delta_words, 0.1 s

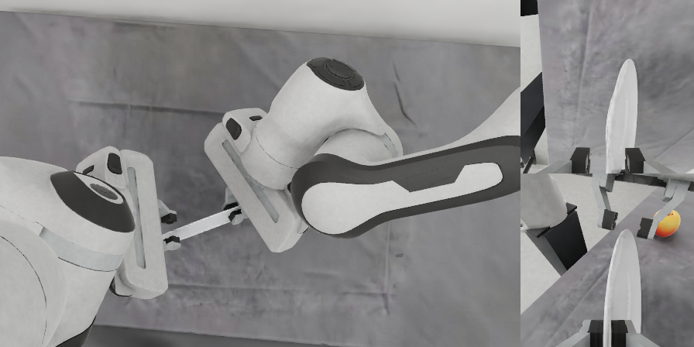R -40 805 288, -46 83 -32, -53 3 85, 4. L -130 789 254, 57 81 10, -19 1 98, 25. Camera 951, 0 92 40, 100 0 0

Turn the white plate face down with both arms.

R right 0 close 4 L right 11 down 21 away 5 tipaway 1 cw 1 tipleft 1 open 1
